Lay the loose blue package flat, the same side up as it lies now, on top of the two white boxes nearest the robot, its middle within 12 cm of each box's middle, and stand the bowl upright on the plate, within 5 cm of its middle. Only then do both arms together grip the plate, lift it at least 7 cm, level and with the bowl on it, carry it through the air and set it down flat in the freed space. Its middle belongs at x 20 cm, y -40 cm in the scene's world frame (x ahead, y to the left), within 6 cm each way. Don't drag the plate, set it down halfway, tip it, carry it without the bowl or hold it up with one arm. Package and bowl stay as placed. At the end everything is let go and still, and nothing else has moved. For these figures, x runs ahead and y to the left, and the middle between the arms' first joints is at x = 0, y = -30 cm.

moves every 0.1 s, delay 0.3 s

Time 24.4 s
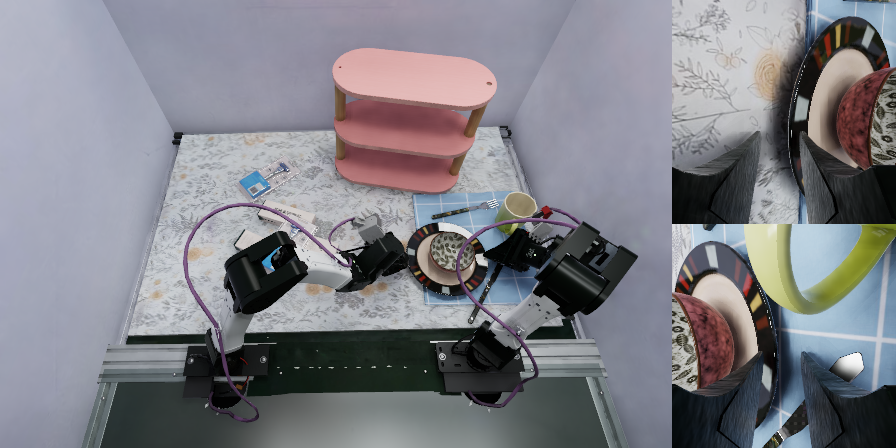C559 R604732367452557567574567497030 L545733362550555567575434499031

hold
L501500500
L502500500
R497501498 L506501500
R495501498 L511501500
R490501498 L516500500
R487501498 L520498500
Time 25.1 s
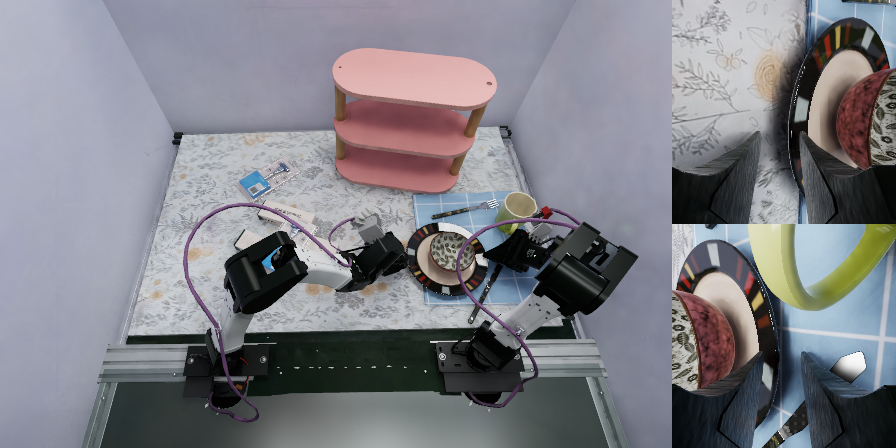C559 R604732367451556567574567498030 L545734362550555567575434499031

R488502498498501498494 L517498500500500501494
R491503499497501498494 L512498501500500501494
R495503501497501497492 L507498502500500501492
R500502503498501496500 L504499502
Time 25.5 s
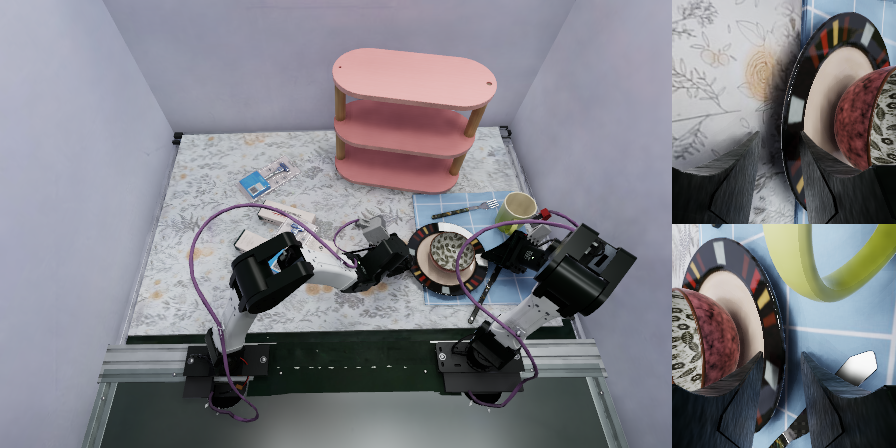C559 R602732366451554568573569498029 L548735362550555567575434499030

R501502503498500495500 L503498502
R502501503499500495500 L502499502
R502501503499500495500 L502499502
R503501503499500495500 L502499502
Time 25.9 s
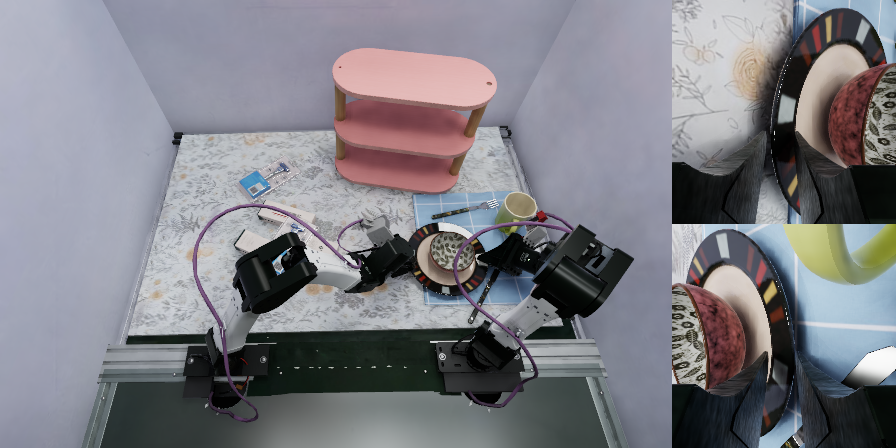C559 R599733365450554567571571496021 L550735362550554567574433499022

R503501502499500495500 L502499502
R503500502500500496500 L501499501
R503500502500500497500
R503500502
